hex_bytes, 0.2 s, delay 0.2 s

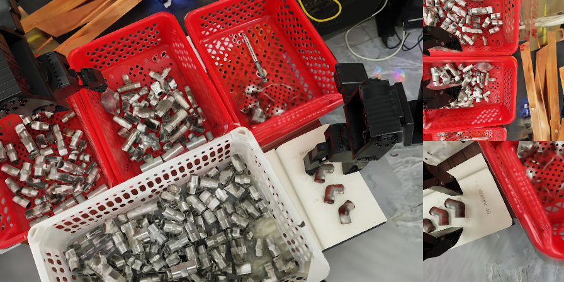R 237 765 208, -3 100 -7, 100 3 3, 36. L -228 621 306, 7 94 32, 89 -21 40, 31. Camera 806, 0 94 33, 100 0 0

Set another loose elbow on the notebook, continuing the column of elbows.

8077FF7FD800800800FFB7FD8048018008008009CE
